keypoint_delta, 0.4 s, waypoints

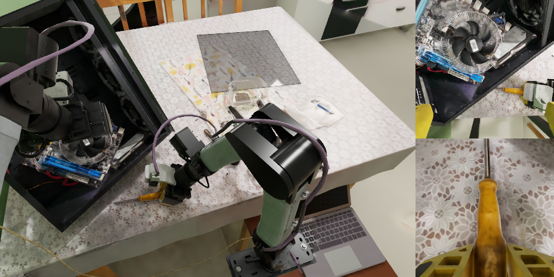R -132 701 351, -67 73 -12, -15 3 99, 24. L -264 404 335, -13 87 47, 95 -2 30, 94. Camera 719, 0 78 62, 100 1 0

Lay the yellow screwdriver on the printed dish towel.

R502463501496499507497497498
